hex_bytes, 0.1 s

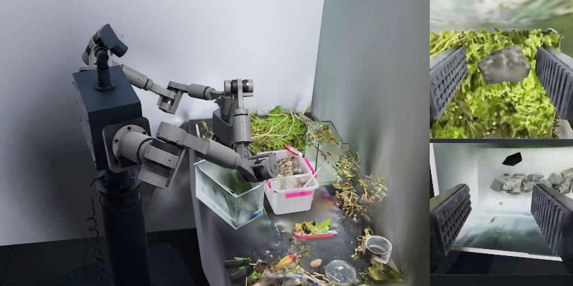R 31 1112 1529, -3 99 15, 62 13 -77, 48. L 59 1281 1827, -5 98 21, 98 0 20, 54. Camera 1315, 0 56 83, 100 0 0

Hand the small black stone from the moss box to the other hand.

8008008008008008006A78028057FE7FA8047FD560
